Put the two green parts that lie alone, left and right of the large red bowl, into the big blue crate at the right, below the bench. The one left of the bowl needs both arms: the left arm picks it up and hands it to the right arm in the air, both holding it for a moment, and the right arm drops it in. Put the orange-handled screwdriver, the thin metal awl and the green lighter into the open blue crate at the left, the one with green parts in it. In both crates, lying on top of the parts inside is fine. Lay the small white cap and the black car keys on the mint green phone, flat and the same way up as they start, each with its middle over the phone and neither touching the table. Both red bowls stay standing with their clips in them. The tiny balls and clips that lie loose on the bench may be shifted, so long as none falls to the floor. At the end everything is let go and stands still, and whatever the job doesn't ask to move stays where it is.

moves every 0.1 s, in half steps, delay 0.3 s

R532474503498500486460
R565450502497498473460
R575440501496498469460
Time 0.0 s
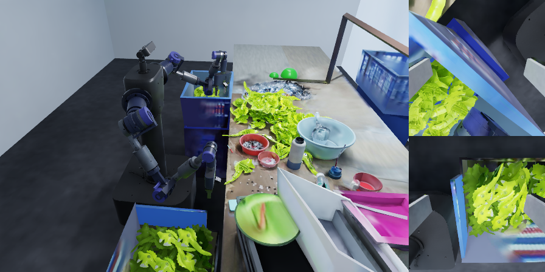C534 R508780526499600500487500401090e452764525 L534738756493600498426493433090e512729798

R576440503496500469475
R576440503496500469491
R575440504496498469500e524484491
R575442504496498469500e522486488
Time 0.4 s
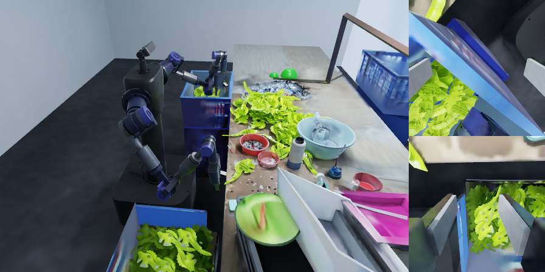C534 R522769527518598498487501401036e457762526 L534738756493600498426493433090e512729798

R575440501494498470500
R573440503496500469500
R573440503496500469500
R575440501494500470500
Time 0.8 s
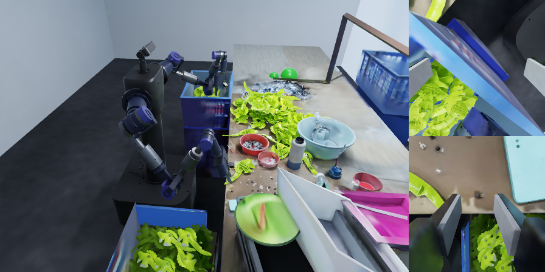C534 R538756529541591496488501401031e462759527 L534738756493600498426493433090e512729798

R575440504496498469500
R540468501498498483500e500498492
R506496500e496498487
hold
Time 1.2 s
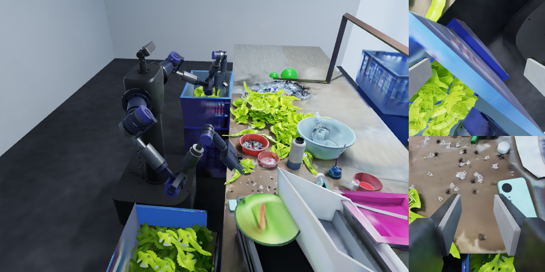C534 R555742529562578493488500401031e466757528 L534738756493600498426493433090e512729798

hold
hold
R506504497e501500499
R524508497501504501500e508496503
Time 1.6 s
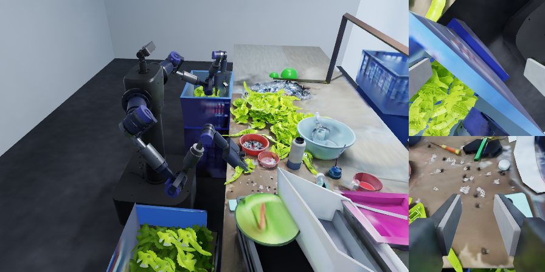C534 R558740530566575493489500401031e467757528 L534738756493600498426493433090e512729798

R547516495506510503500e518490508
R567524493507512505500e526486511
R581534490507514505500e531482512
R590542491508516506500e535478517
R594550489507516507500e540472520
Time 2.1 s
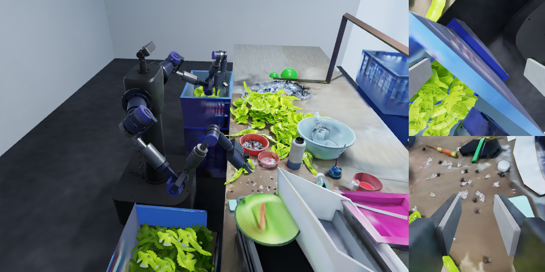C534 R565743528564577492484503401031e469755529 L534738756493600498426493433090e512729798

R595554491504518507500e542470519
R591558492501518507500e542468519
R584558493498514507500e540466520
R574558494495514507500e537466520
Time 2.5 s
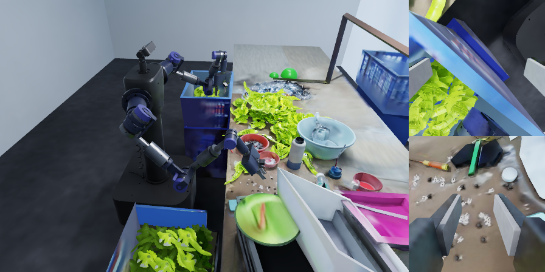C534 R585752526559580488471507404031e477750533 L534738756493600498426493433090e512729798

R561552495495512507500e535468517
R550548495497508506500e529472514
R538540494496508504500e522476512
R526528495494506503500e515482508
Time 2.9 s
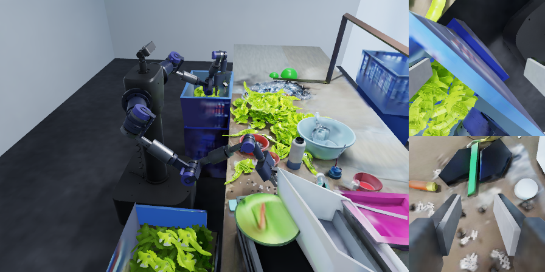C534 R602766525552583481460504408031e485743537 L534738756493600498426493433090e512729798

R514516498e508490503
R504506499e501498501
hold
hold
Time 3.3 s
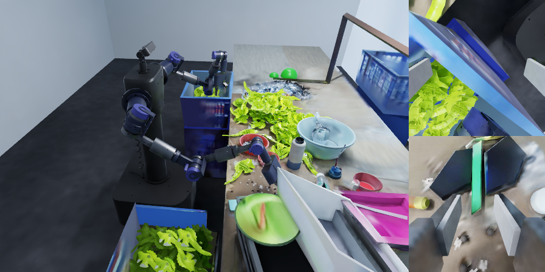C534 R610773524549584476456500410031e490738539 L534738756493600498426493433090e512729798

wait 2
R501506499
R501512499
R499512499
R500508500500502500500
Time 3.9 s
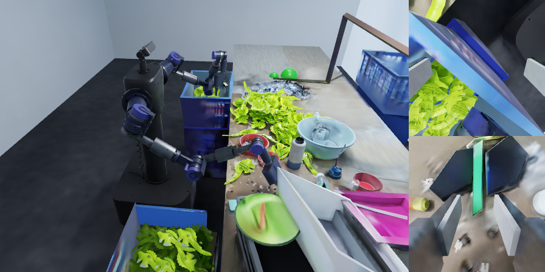C534 R610774524549584476456500410031e490738539 L534738756493600498426493433090e512729798

R500510500
R500508500
R500508500
R500508500
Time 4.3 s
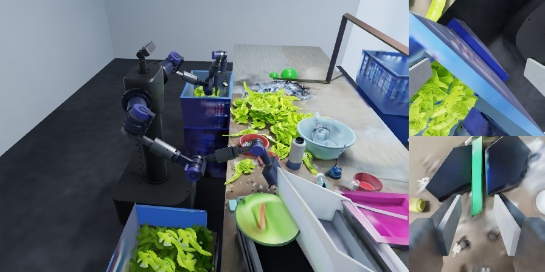C534 R610775524549584475455500411031e490738539 L534738756493600498426493433090e512729798

R500506500
R500504500
R500506500500502500500
R500506500
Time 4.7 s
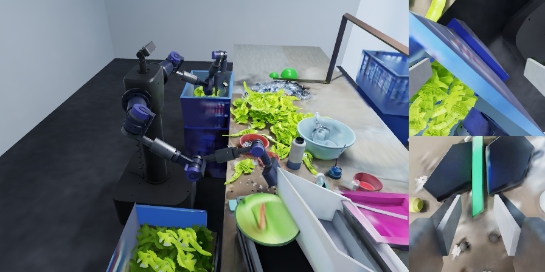C534 R611777524549584475455500411031e489739540 L534738756493600498426493433090e512729798

R500506500
R500504500
R497506500
R500506500
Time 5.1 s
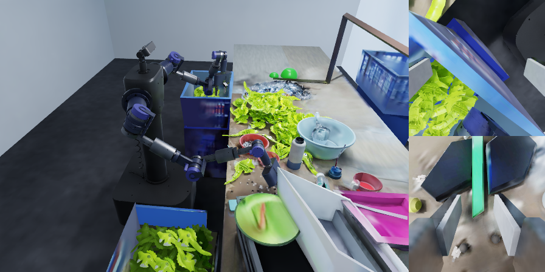C534 R611778524549584475454500411031e489739540 L534738756493600498426493433090e512729798

R500506500
R500504500
R500504500
R500504500
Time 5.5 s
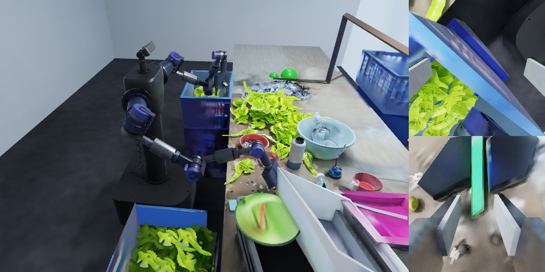C534 R611779524549584475454500411031e489739540 L534738756493600498426493433090e512729798

Re500500511
Re501500510
hold
hold
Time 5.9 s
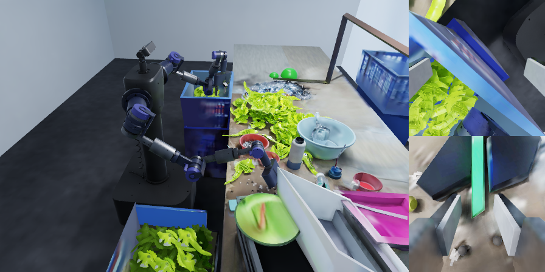C534 R611780524549584475454500411031e489739540 L534738756493600498426493433090e512729798

hold
hold
R500500500500502500469
R500500500500502500469
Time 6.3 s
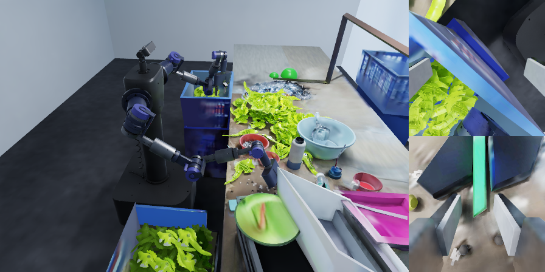C534 R611780525549584475454500411031e489740541 L534738756493600498426493433090e512729798

R500500500500500500488
R500500500500500500488
R500500500500500500488
R500492500
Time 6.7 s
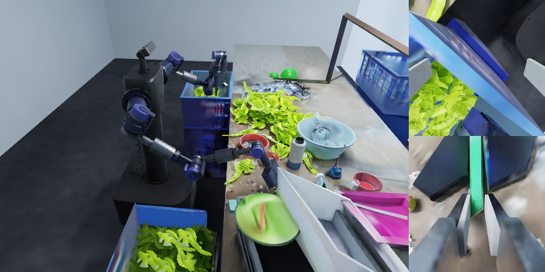C534 R611780524549583474453500412013e489739541 L534738756493600498426493433090e512729798

R500482500
R500470500
R500460500
R501446499
R501434499
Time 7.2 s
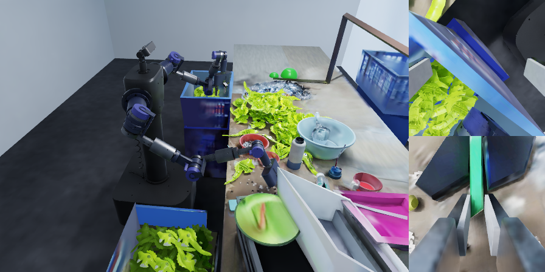C534 R610778524548584475454500411013e489739541 L534738756493600498426493433090e512729798

R494416522501484499490
R486404543500468500490
R484400550501464499490
R484402548501464499490
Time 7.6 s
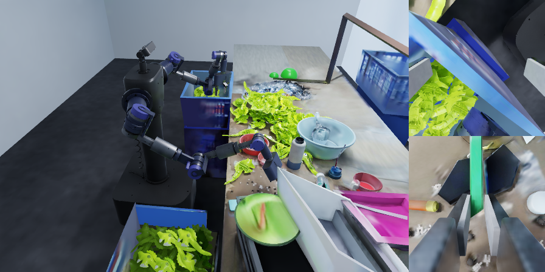C534 R610765526549584476457500410013e492735542 L534738756493600498426493433090e512729798

R491446525500480500490
R500488506
hold
hold
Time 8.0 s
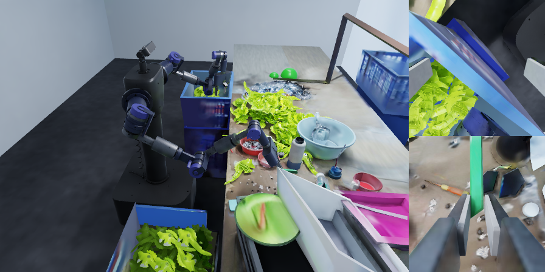C534 R607746535554584489480500402013e495732540 L534738756493600498426493433090e512729798

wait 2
R500502535501490501490e501500510
R497508626501464504490e501502537
R484514736501434507490e502502569
R452512825503410506490e499500596
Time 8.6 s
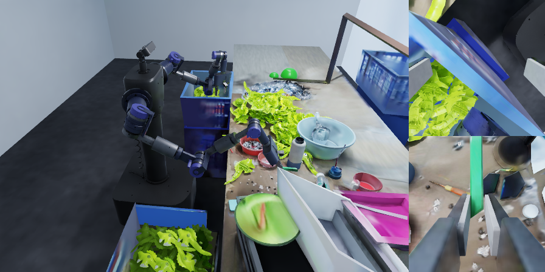C534 R607745537554584490482500402013e495731542 L534738756493600498426493433090e512729798

R461504705501444501490e498502562
R435500716501438501490e495498568
R376494819501400501490e489492600
R409492713503436500490e490494569
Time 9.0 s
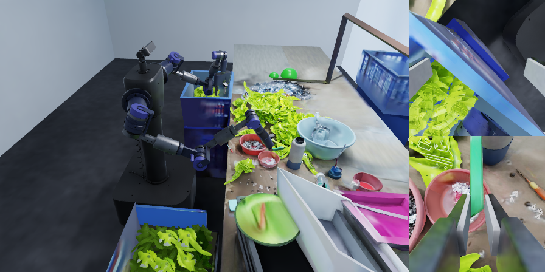C534 R601747585549586516530501405013e495731555 L534738756493600498426493433090e512729798

R395486684503440497490e486494565
R347482732503418494490e481490583
R344480708504426496490e479490577
R399486618503454497490e487492548
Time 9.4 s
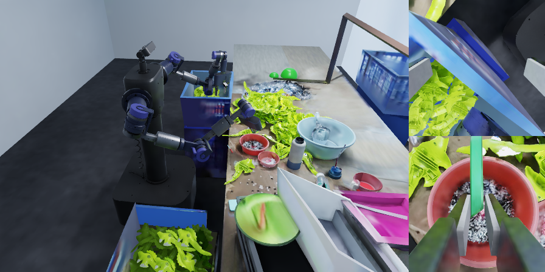C534 R582746634534586539575501434013e493730571 L534738756493600498426493433090e512729798

R462494544501484499490e495496518
R493498507
hold
hold
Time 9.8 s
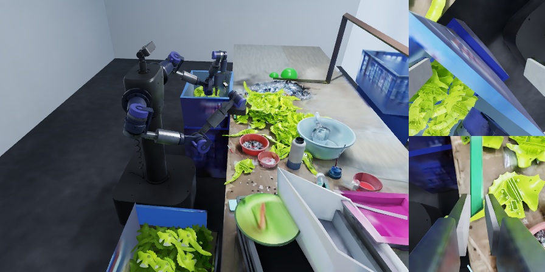C534 R556743669516584552596500472013e490729583 L534738756493600498426493433090e512729798

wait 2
L502500493499502501500e501498499
L507500475496510501500e506494497
L513500452492520500500e512486495
L517500433487530501500e516480491
L520498416483536502500e522474488
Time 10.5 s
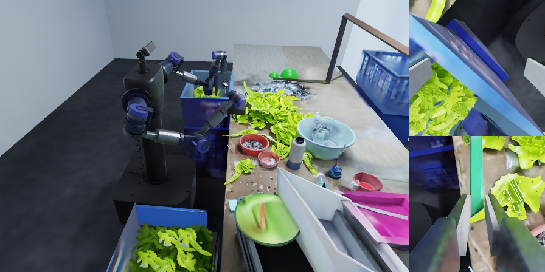C534 R556743669516584553596500472013e490729583 L534738754493600497425493434090e512729798

L523496402480540502500e525468485
L525496392477542502500e526464484
L525496386475542499500e526460484
L527496385475542496500e526458481
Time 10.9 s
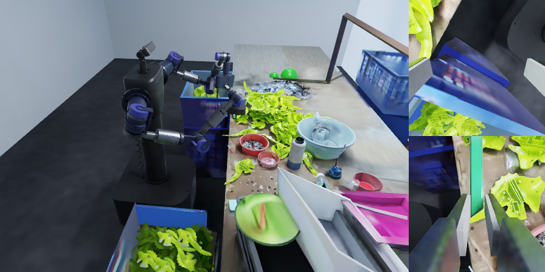C534 R556743669516584553596500472013e490729583 L538738738490599488411486456090e516724796

L531494389475540493500e526456481
L534492392475536493500e525454483
L538492400475532491500e522456482
L542492410476528489500e519460485
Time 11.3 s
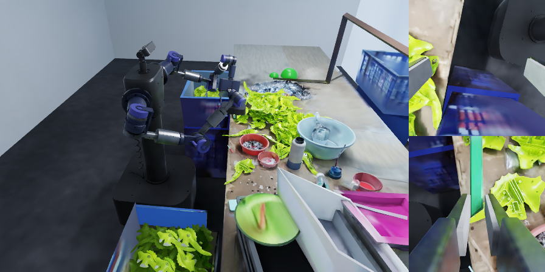C534 R556743669516584553596500472013e490729583 L544737714485595474402482491090e522716792

L541492421478522488500e516462485
L538492435481518488500e513468488
L536494450486514488500e510472490
L530494464490508493500e509478492
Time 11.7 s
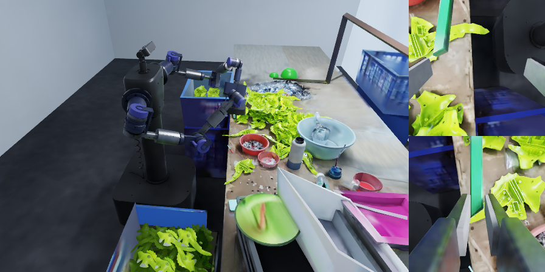C534 R556743669516584553596500472013e490729583 L552736692484590460402490518090e526707789

L515496481494506497500e504488496
L505498493e501496499
hold
hold
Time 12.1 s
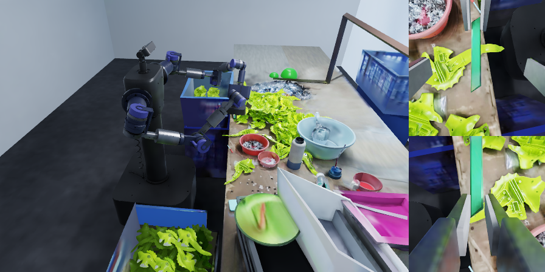C534 R556743669516584553596500472013e490729583 L559735683485587453404499528090e528702787

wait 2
R501482501
R503464503
R503460503
R501464501
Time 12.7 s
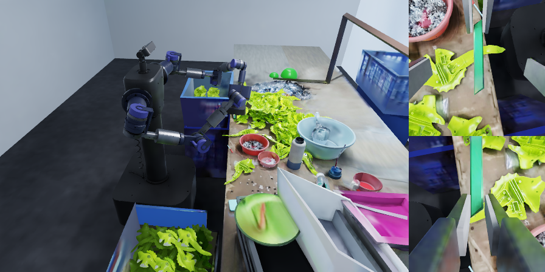C534 R556742669516584552596500472013e490728583 L560735682485587453404499529090e528701786

R500472500
R500478500
R500488503
hold
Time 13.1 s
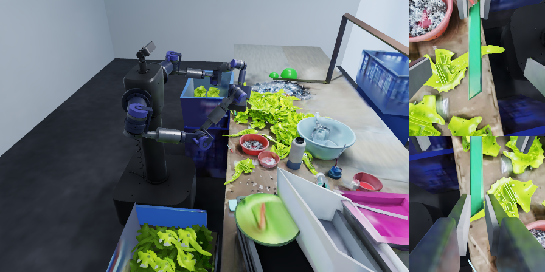C534 R557735668516584552596499472013e492724584 L560735682485587453404499529090e528701786

hold
hold
hold
L500500500500500500460
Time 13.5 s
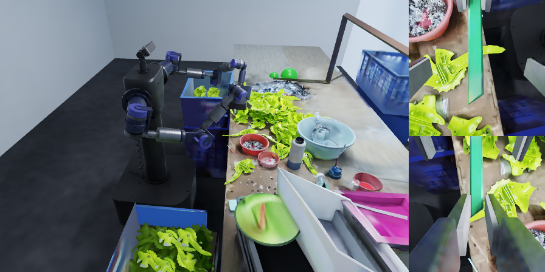C534 R557733669516584552596499472013e493722585 L560735682485587453404499529090e528701786

L500500500500498500460
L500500500500498500460
L500500500500500500460
L500500500500500500461
L500500500500500500478
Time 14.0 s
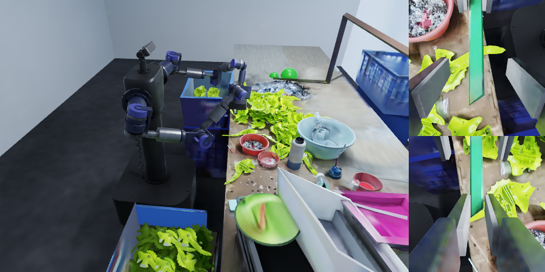C534 R556733669516584552596499472013e493722585 L560735682485587452404499528047e528701786

L500500500499500499488
L500500500500500497488
L500500500501502499488
hold
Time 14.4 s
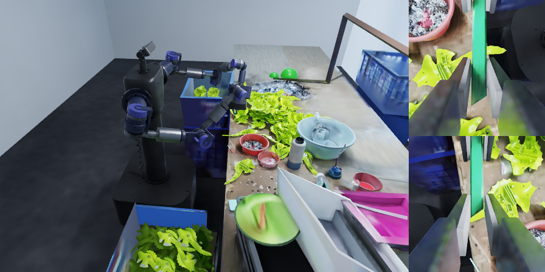C534 R556733669516584552596500471013e493722585 L560735682486587452404499527014e528701786

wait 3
R500500500500498500522
R500500500500498500522
R500500500500504503511
hold
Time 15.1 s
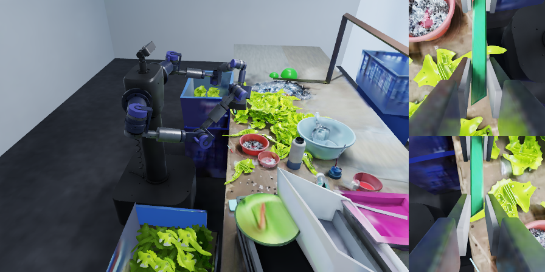C534 R556733669516584552596499472018e493722585 L560735682486587452404500528013e528701786

hold
hold
R496480487
R492460474
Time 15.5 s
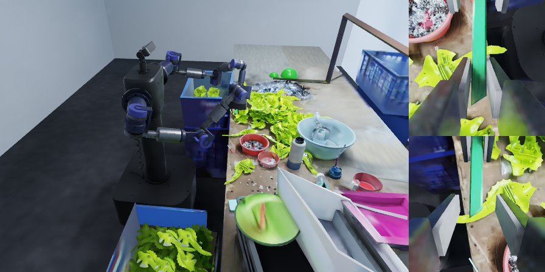C534 R556733669516584552596499472034e493722585 L560735682486587452404501529013e528701786

R489440464
R489430456
R494458476
R499490496
hold
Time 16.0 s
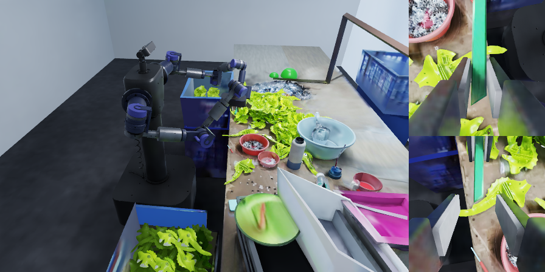C534 R554723663515584552596500472034e495719584 L560735682486587452404500528013e528701786

hold
L504500510e498500510
L511502536501498499490e493492531
L521502570503496497490e486484559
L529500604504494496490e477474584
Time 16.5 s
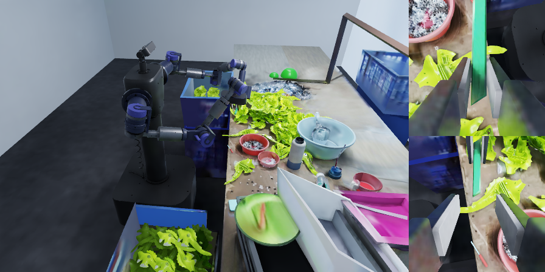C534 R554719661516584552596500472034e496717584 L560735682486587452404500529013e528700788

L529500634506492495490e465468603
L524498658507490496490e449462618
L513498676506490497490e434458626
L501498690506488497490e414456631
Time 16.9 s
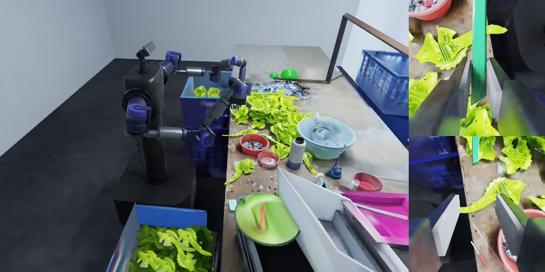C534 R554719661516584552596500472034e496717584 L564735700489588455403501526013e524696801

L486498693504484499490e398456628
L469496690503484500490e381458622
L452498684501484501490e370462607
L437498670497484503490e361468594
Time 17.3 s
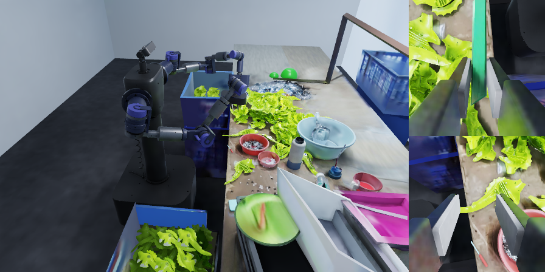C534 R554719661516584552596500472034e496717584 L566735737494590458402503518013e509688827

L426498653494482503490e357472578
L423500632494482503490e359478563
L424500609494484503490e370486545
L429500585493486501490e384490531
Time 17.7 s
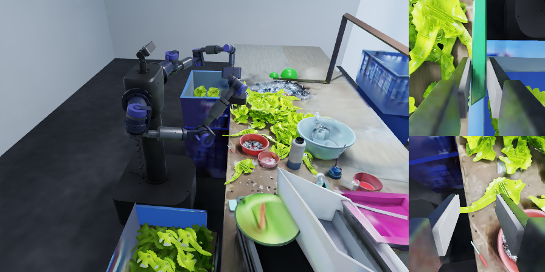C534 R554719661516584552596500472034e496717584 L554735775498590457400501508013e481680849

L440502564493488501490e404494520
L456502544493492501490e430496510
L474500524497494500490e459498506
L488500508e483500502
